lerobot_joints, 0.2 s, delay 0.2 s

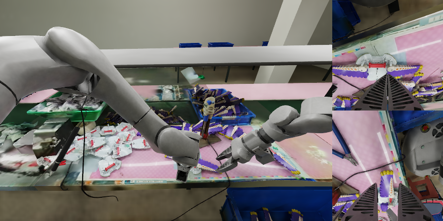R joints 83 -77 -162 -120 -128 24 -28, 428 -218 59, 18 44 -88, -94 33 -2, 56. L joints -57 6 134 -122 33 25 -56, 474 -70 56, 56 -12 -82, 30 95 6, 0. Base. Camera 40 25 618, 84 0 -54, -1 -100 -2
{"right_j1.pos": 83.1, "right_j2.pos": -77.0, "right_j3.pos": -162.4, "right_j4.pos": -120.4, "right_j5.pos": -128.0, "right_j6.pos": 24.2, "right_j7.pos": -28.1, "right_grip.pos": 47, "left_j1.pos": -56.5, "left_j2.pos": 6.2, "left_j3.pos": 134.1, "left_j4.pos": -122.1, "left_j5.pos": 32.9, "left_j6.pos": 25.1, "left_j7.pos": -56.4, "left_grip.pos": 0, "forward.pos": 0.0, "left.pos": 0.0, "turn_left.pos": 0.0}

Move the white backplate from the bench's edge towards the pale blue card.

{"right_j1.pos": 103.4, "right_j2.pos": -87.8, "right_j3.pos": -174.1, "right_j4.pos": -122.2, "right_j5.pos": -137.1, "right_j6.pos": 32.0, "right_j7.pos": -41.1, "right_grip.pos": 48, "left_j1.pos": -59.4, "left_j2.pos": 12.8, "left_j3.pos": 134.5, "left_j4.pos": -128.3, "left_j5.pos": 30.8, "left_j6.pos": 28.2, "left_j7.pos": -58.1, "left_grip.pos": 0, "forward.pos": 0.0, "left.pos": 0.0, "turn_left.pos": 0.0}
